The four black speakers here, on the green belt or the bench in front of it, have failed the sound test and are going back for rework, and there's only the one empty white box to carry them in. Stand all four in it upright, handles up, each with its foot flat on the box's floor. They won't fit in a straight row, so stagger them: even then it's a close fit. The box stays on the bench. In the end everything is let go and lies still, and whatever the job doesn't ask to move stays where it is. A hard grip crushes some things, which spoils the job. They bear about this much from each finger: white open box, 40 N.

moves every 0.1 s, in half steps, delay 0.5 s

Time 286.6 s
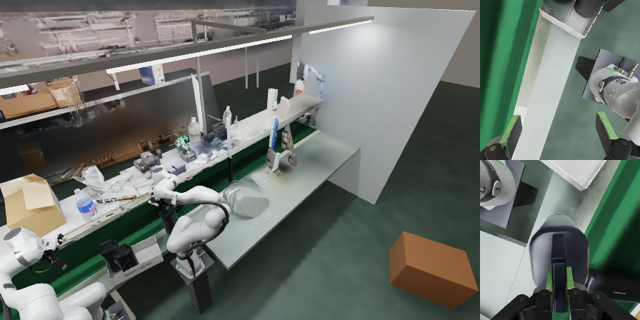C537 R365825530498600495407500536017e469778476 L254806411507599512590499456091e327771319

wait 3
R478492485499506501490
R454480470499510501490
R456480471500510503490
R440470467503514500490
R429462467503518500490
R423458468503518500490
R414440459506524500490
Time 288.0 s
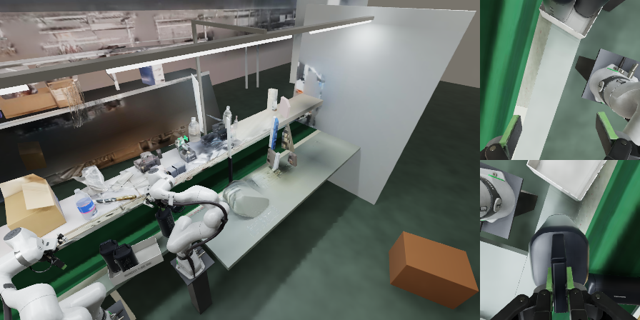C537 R359821523498600494409501542017e466775476 L254806411507599512590499456091e327771319

R428464425501538499490
R438482435499536499490
R438494438497536503490
R435498440497538506490
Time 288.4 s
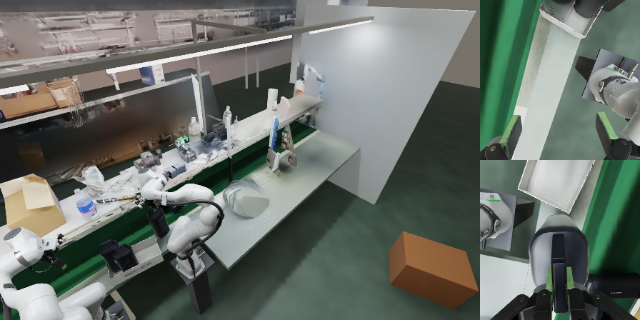C537 R348812514497600496415499553017e460768476 L254806411507599513590499456091e327771319

R437500445499536507490
R451500464500528506490
R457500473500524506490
R461500480500524506490
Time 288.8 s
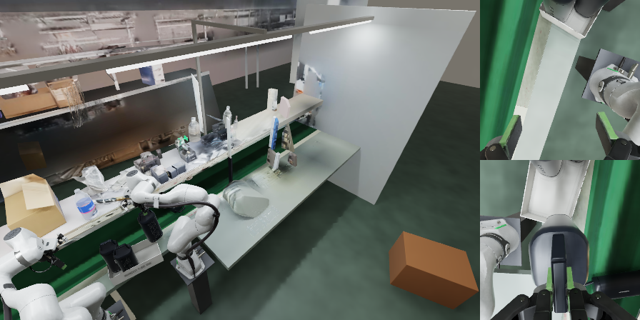C537 R339806500498600496424501565017e454762474 L254806411507599513590499456091e327771319

R460500481500522506490
R463500484500520506490
R466500489500518506490
R469500492500518506490
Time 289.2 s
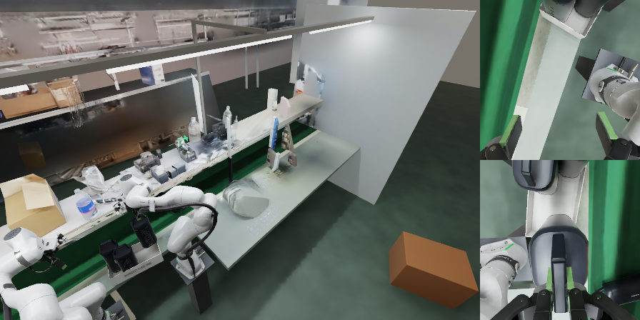C537 R332806491496600495433501575017e451760473 L254806411507599513590499456091e327771319

R470500496501518504490
R472500498501516504490
R472500498501516504490
R473498499500514506490
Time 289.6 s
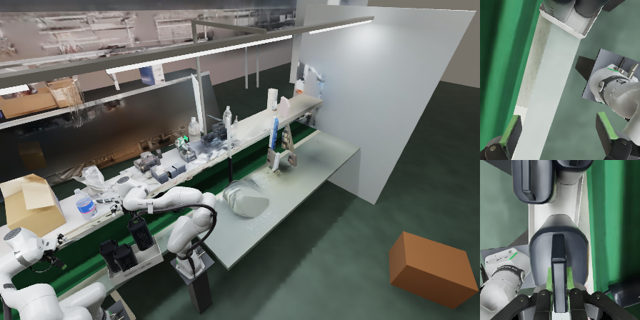C537 R329807486494600495439500579017e450759472 L254806411507599513590499456091e327771319

R476498505500512506490
R479498510501510504490
R482498513501510504490
R482498513501510504490
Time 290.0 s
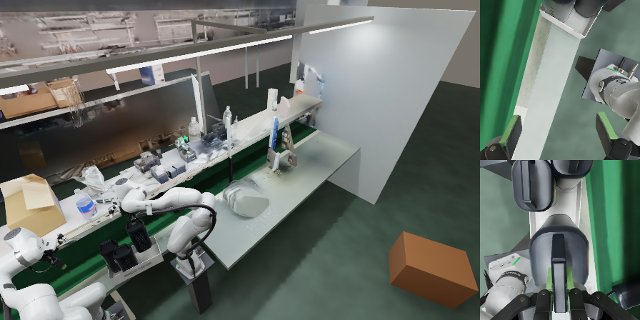C537 R327807483493600495442500582017e449759472 L254806411507599513590499456091e327771319

R482498513501510504490
R485498513501508504490
R492498511
R496498507
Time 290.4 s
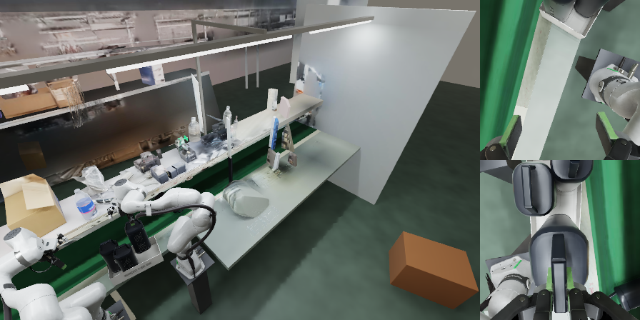C537 R326807482493600495443500582017e448758471 L254806411507599513590499456091e327771319

R499498504
hold
hold
hold
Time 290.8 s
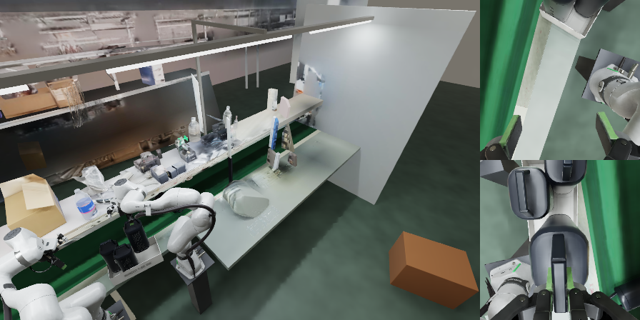C537 R324807482491599495446499584017e448758471 L254806411507599513590499456091e327771319

hold
hold
R500516500
R500530500500500497490
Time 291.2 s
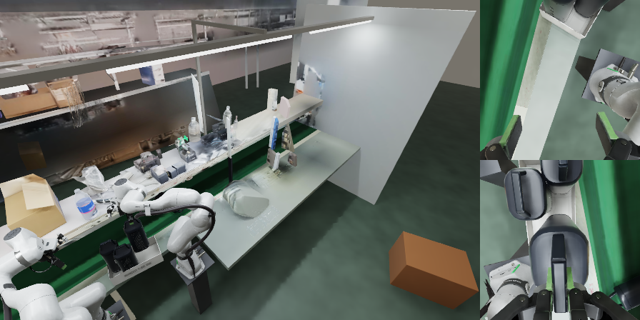C537 R324807483490599496447499585017e448758470 L254806411507599513590499456091e327771319

R497550500
R494568500
R489582497499500501490
R483588495
R480590492
R479588488499500504490
R487564488
R488558486
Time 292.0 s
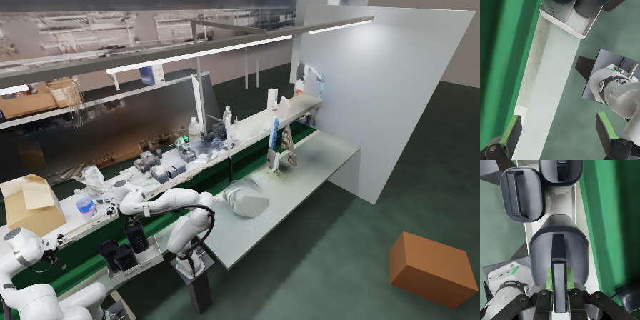C537 R322812483491600496447499585017e446757471 L254806411507599513590499456091e327771319

R490552487497500506490
R490550487497500506490
R497542489
R500538489
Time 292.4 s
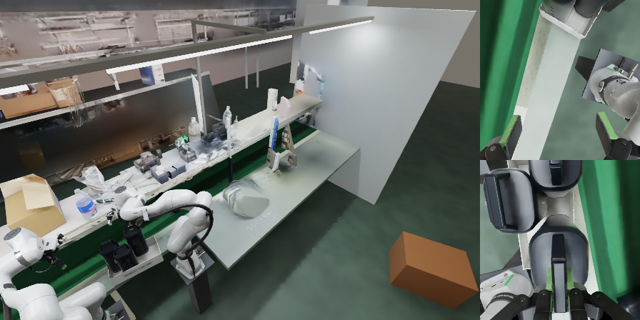C537 R318823483490599496448498585017e444756471 L254806411507599513590499456091e327771319

R501534490499498504490
R501532490
R501532490
R503528491
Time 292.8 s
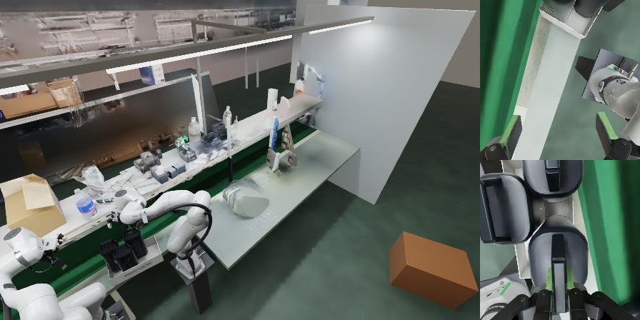C537 R315830483489599496448498585017e442755471 L254806411507599513590499456091e327771319

R503528491499498504490
R504528493497498506490
R504530493497498506490
R507528493
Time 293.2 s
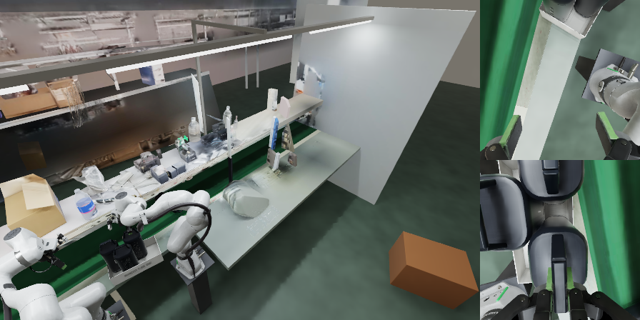C537 R314833482488599496448497585017e441754471 L254806411507599513590499456091e327771319

R510526493
R511522491
R511518491
R511516491
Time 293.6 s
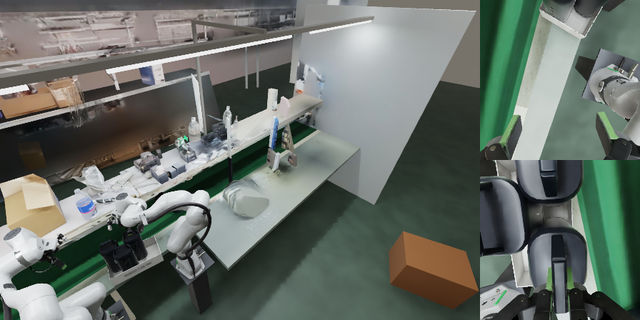C537 R313835482486599496448496586017e441754471 L254806411507599513590499456091e327771319

R511516491
R513516493499498501519
R511516494500498500519
R510516496499498499518
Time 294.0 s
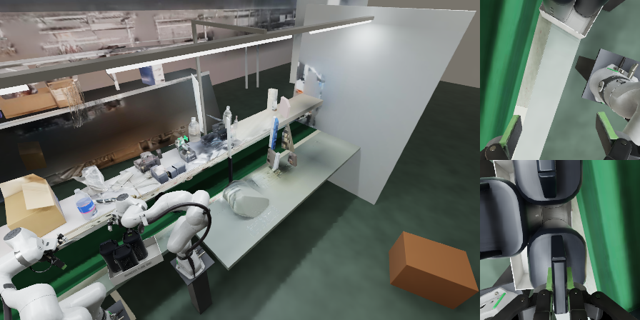C537 R313836482485599496449496586017e441754471 L254806411507599513590499456091e327771319

R508514497499498496510
R507508498
R503504500
R503500500
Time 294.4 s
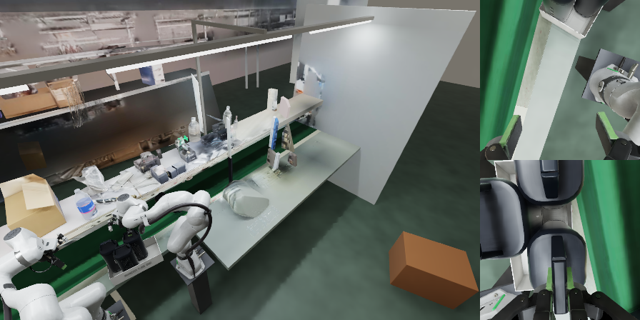C537 R313836482484599496449495586021e442755471 L254806411507599513590499456091e327771319

hold
hold
hold
hold
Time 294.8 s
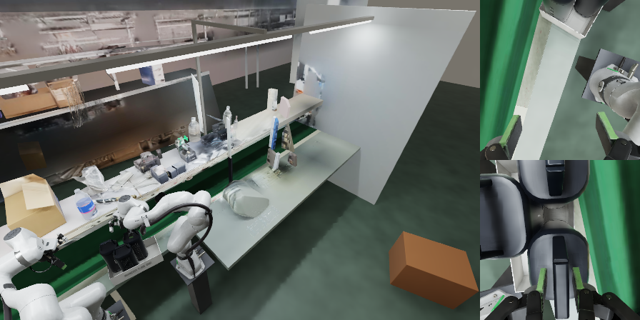C537 R314838481484599496448495585035e443755471 L254806411507599513590499456091e327771319

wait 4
R497496500
R497496500
R497496500
hold
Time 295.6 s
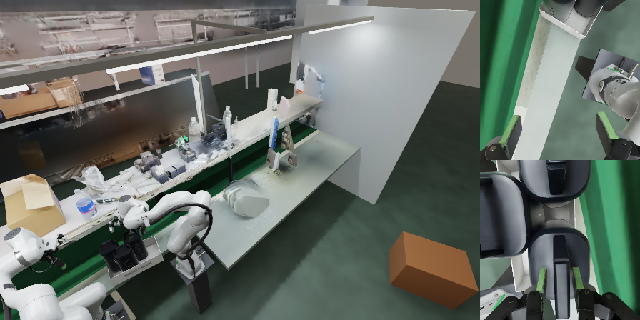C537 R314839481484599495448496585035e443755471 L254806411507599513590499456091e327771319

hold
hold
hold
R507460510501498501500
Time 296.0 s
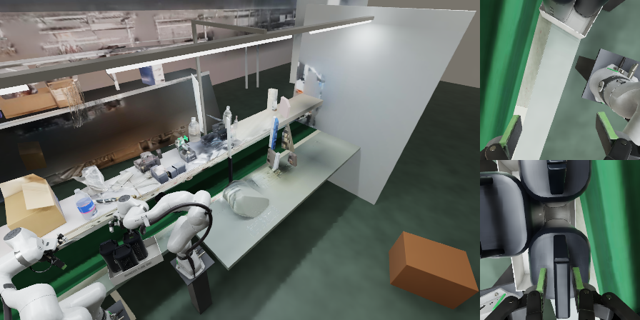C537 R314838481485599495448496585035e443755471 L254806411507599513590499456091e327771319

R515418520504498501500
R529428545509494503500
R544454570513492504500
R558488589516492504500
R551504577514494503500
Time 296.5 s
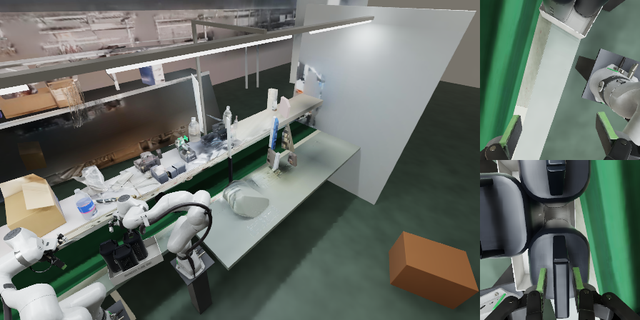C537 R314838481485599495448496585035e443755471 L254806411507599513590499456091e327771319

R554520574514494503500
R557532577516494504500
R563540585517492502500
R554534571516494504500
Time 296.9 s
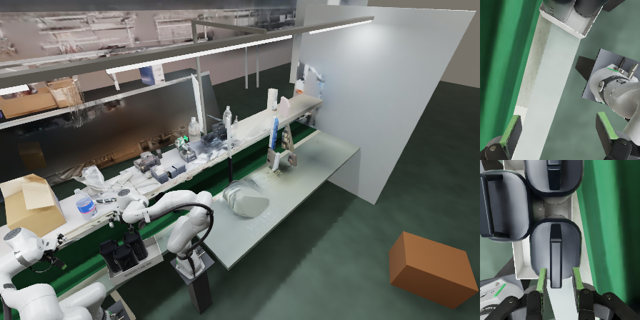C537 R317829486485599495445496583035e446757471 L254806411507599513590499456091e327771319

R554534571516494507500
R554536574516494507500
R557540582517492508500
R544534567514494508500
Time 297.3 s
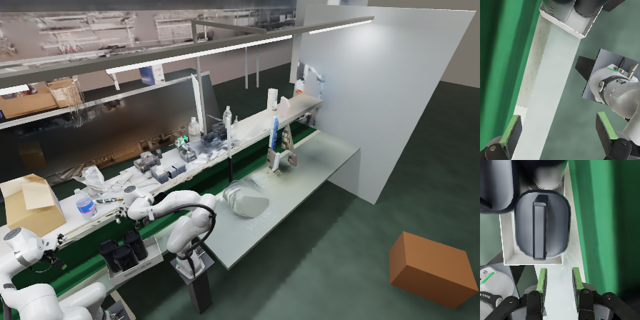C537 R323830495486599498441493581035e450760470 L254806411507599513590499456091e327771319

R542536568516494510500
R541538573517492511500
R547542581519492510500
R537536566516494510500
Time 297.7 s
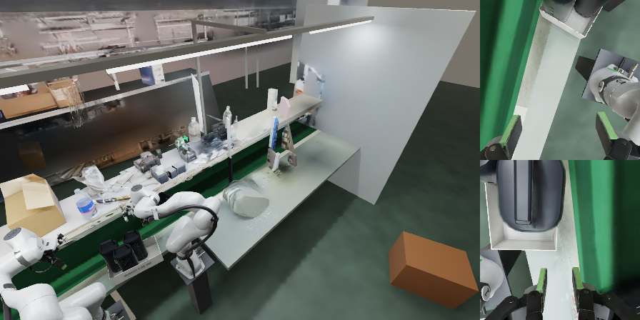C537 R331835505487599501438491578035e454763468 L254806411507599513590499456091e327771319

R537536566516494510500
R538536570517492511500
R543540580519490510500
R535532564516492510500
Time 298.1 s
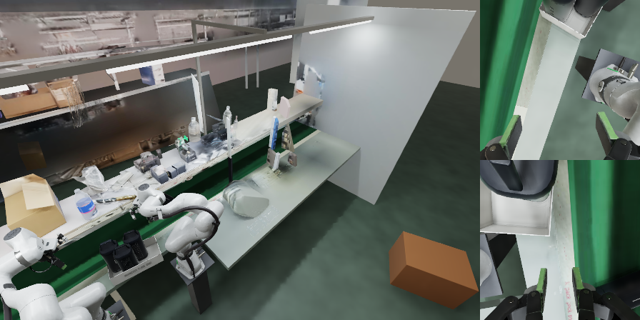C537 R337839514486599503436488576035e458767465 L254806411507599513590499456091e327771319

R535534564516492510500e519528474
R535534567517492511500e517524477
R538538576517490511500
R529530559516492510500
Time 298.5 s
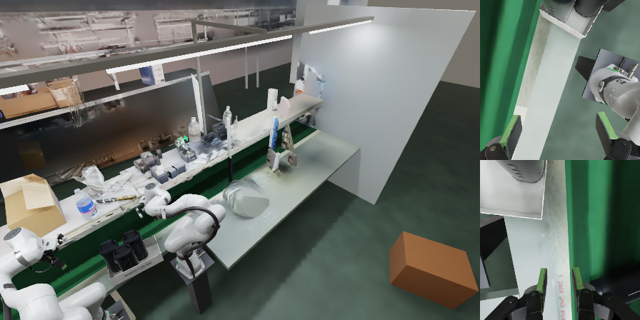C537 R343844524485599506433485573035e459769462 L254806411507599512590499456091e327771319

R531532560516492510500
R534534566517490508500
R540540574517490508500
R531534560514492505500e497498494
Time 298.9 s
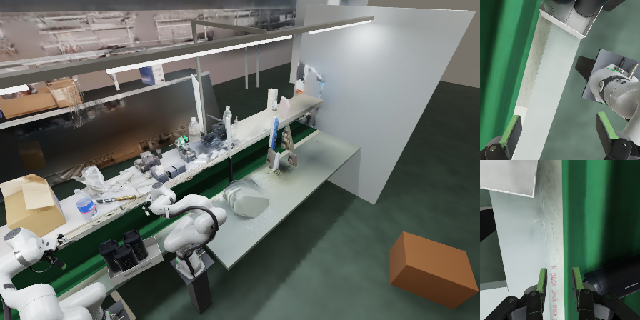C537 R350849534483598509431481570035e460770460 L254806411507599512590499456091e327771319

R532536562514492505500e496494501
R532538564516490507500
R537540574516490507500
R531530560514492505500
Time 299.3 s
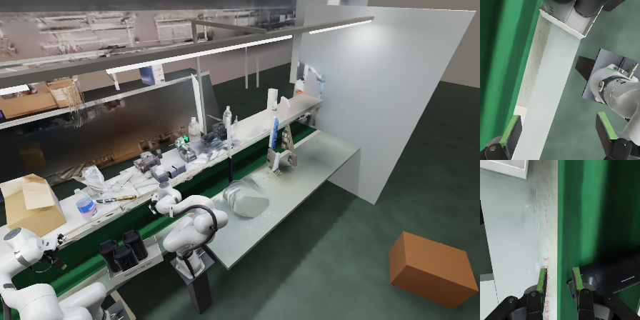C537 R355853543479597512429477566035e460771459 L254806411507599512590499456091e327771319

R534530563514492505500
R535532570517490505500
R541538578517490505500
R532530562516492504500e496490530
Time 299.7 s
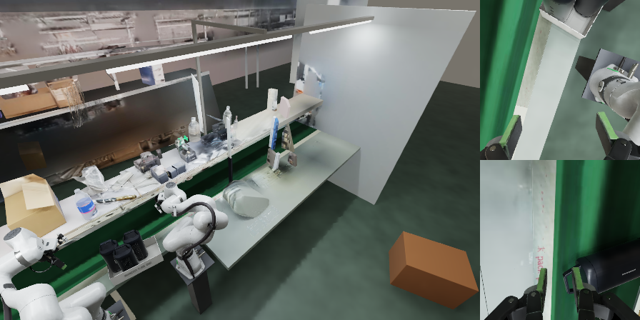C537 R361859551477596514427473563035e460770460 L254806411507599512590499456091e327771319

R532532562514490505500e499492538
R527534565516488507500
R524536567514488508500
R517528558513490507500
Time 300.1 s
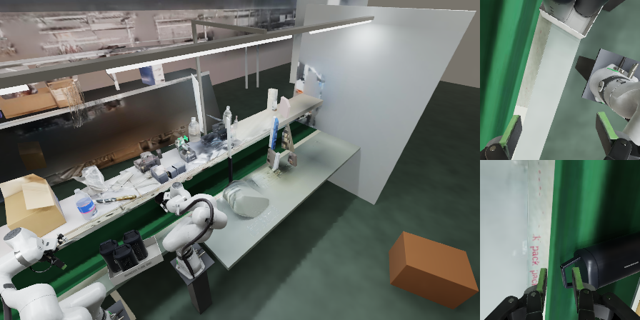C537 R367864560474595516426469559035e458768462 L254806411507599512590499456091e327771319

R507526554511490505500
R497524550511492505500
R491522547511492505500
R488518541510492504500e507506554
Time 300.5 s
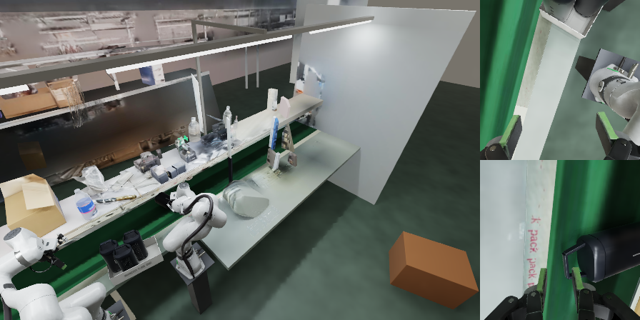C537 R375871568472594519425466556035e457766467 L254806411507599512590499456091e327771319

R488514536510494504500e509510545
R485508530509494505500
R482504527509496508500
R482500524509496508500
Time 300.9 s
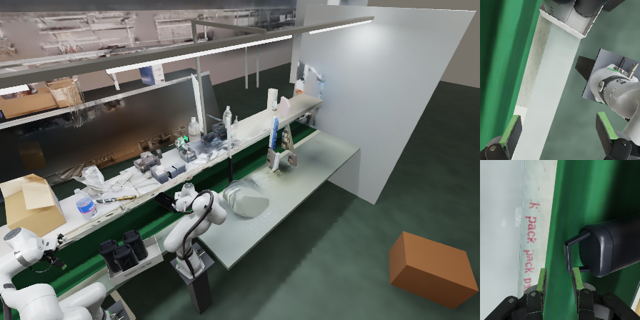C537 R379876575469593519424464554035e457765474 L254806411507599513590499456091e327771319

R482500524510494507500
R482500524510494507500
R481498520510494507500
R479494516510496507500
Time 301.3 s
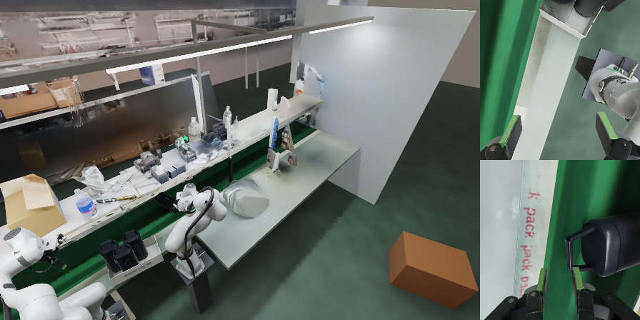C537 R381881579469593519423464552035e457765481 L254806411507599513590499456091e327771319

R478490512509496505500
R479488510510496504500
R479488510510496504500
R480488509509496505500
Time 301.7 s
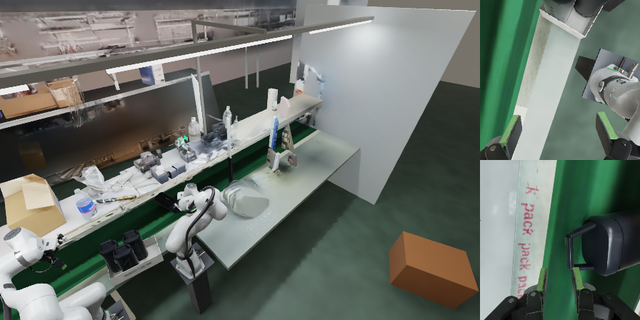C537 R381882581468593518423463552035e457766484 L254806411507599512590499456091e327771319

R482492505507498504500
R487494502504498504500
R490498499
R493500496
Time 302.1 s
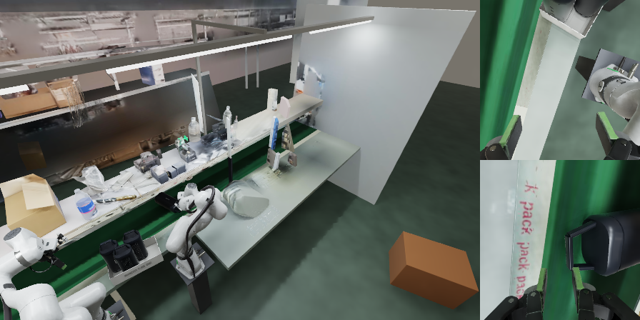C537 R381883582468593519423463552035e457766485 L254806411507599513590499456091e327771319

R494500494
R496500496
R497498497
hold
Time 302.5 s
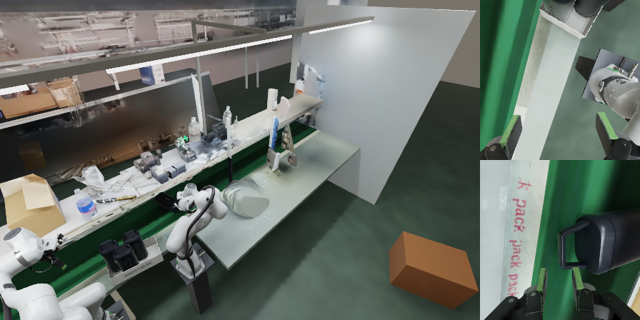C537 R379881583467592522422460549035e457766486 L254806411507599513590499456091e327771319

hold
hold
hold
hold
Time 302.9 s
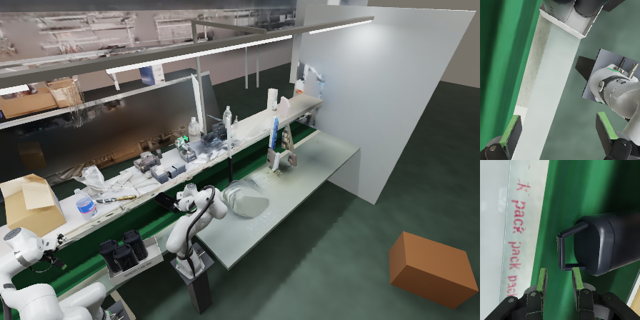C537 R379882583466592522422460548035e457766486 L254806411507599513590499456091e327771319

hold
hold
R503502497
R493528507
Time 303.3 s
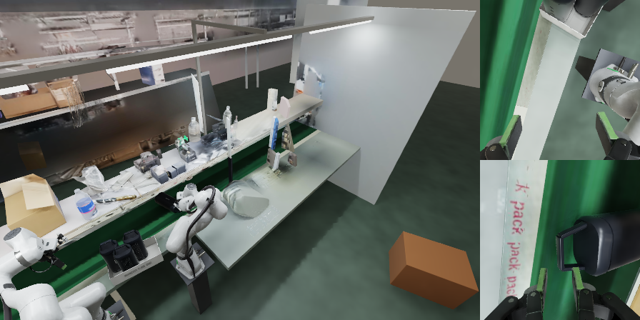C537 R378881583466591522423459549035e458766486 L254806411507599513590499456091e327771319

R483554517
R476564525500498500500
R477566533
R482558539504498493500
R489548540505500491500
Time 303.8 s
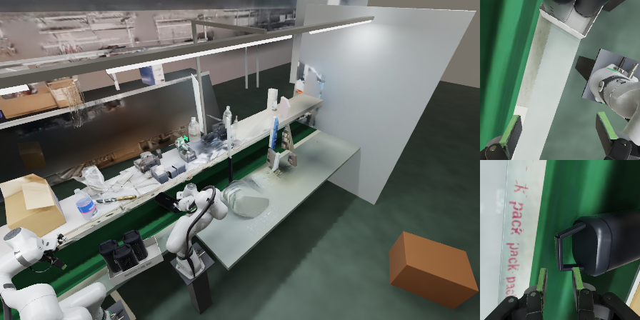C537 R378881583465591522423459549035e458767487 L254806411507599512590499456091e327771319

R497536538505500491500
R501526540505502491500
R504518540507502493500
R504512537507502493500
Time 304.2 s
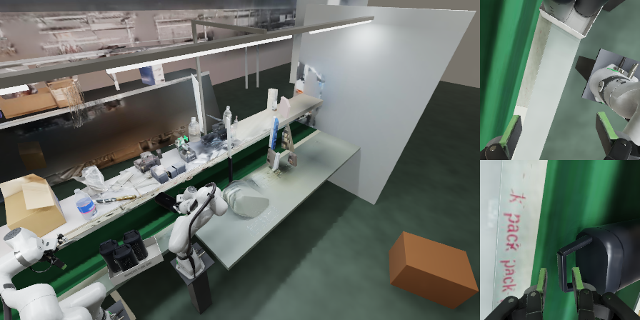C537 R374891582462590519424457549035e457769497 L254806411507599512590499456091e327771319

R504508537507502493500
R505502535508500494500
R505500535508500494500e474492522
R505500535508502494500
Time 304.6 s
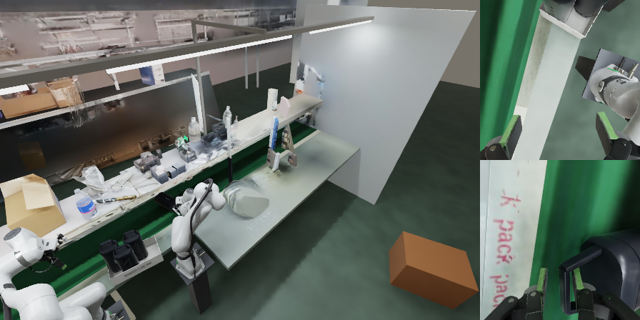C537 R371899583462591518423458549035e452769507 L254806411507599512590499456091e327771319

R504500537508502494500
R504496537507502496500
R505492535507500496500
R509492531507500496500
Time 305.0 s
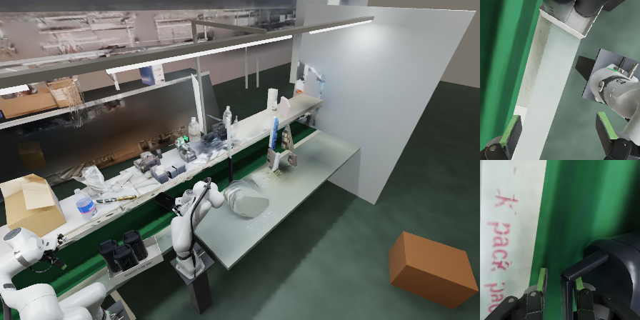C537 R370902584463591518423459549035e450770511 L254806411507599512590499456091e327771319

R510492529507500496500
R510492529507500496465
R510492529507502496465
R509492525507500496468
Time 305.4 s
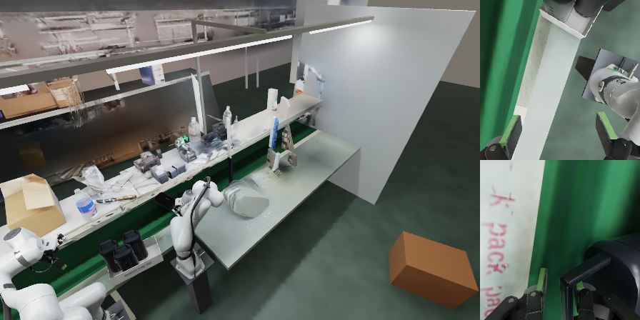C537 R369904585463591518423459549035e449770514 L254806411507599512590499456091e327771319

R506490520504500496478
R512494511503502494487
R512494511503502497487
R509494508501502499487
